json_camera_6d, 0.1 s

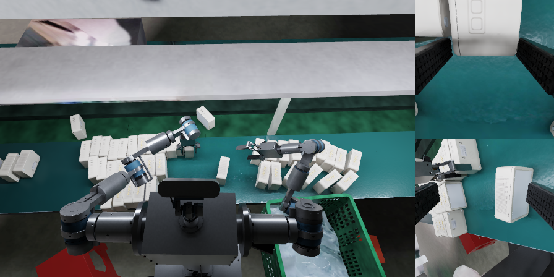R 178 75 1274, -69 11 71, 65 52 56, 92. L -112 83 1467, -2 46 89, 100 -7 6, 72. Camera 1352, 2 -54 -84
{"right": {"position": [0.178, 0.075, 1.274], "rotation": [0.304, -0.849, 0.432, 0.651, 0.517, 0.555], "gripper": 0.092}, "left": {"position": [-0.112, 0.083, 1.467], "rotation": [-0.094, -0.883, 0.460, 0.995, -0.075, 0.061], "gripper": 0.072}}

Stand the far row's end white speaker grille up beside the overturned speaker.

{"right": {"position": [0.175, 0.075, 1.273], "rotation": [0.298, -0.851, 0.432, 0.652, 0.512, 0.559], "gripper": 0.093}, "left": {"position": [-0.112, 0.086, 1.473], "rotation": [-0.100, -0.882, 0.460, 0.995, -0.079, 0.065], "gripper": 0.032}}
